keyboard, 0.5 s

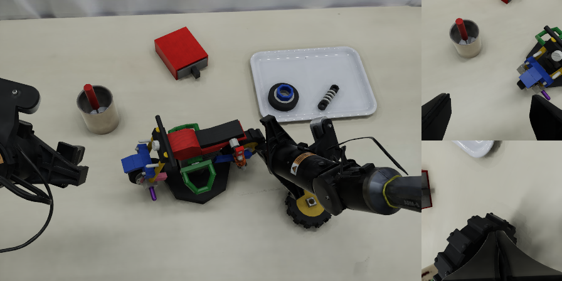R 126 671 344, -36 70 62, 42 71 -56, 0. L -197 483 247, 17 80 58, 95 2 -31, 71. Camera 737, 3 88 47, 100 -4 0

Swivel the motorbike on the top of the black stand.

R> a9 w24
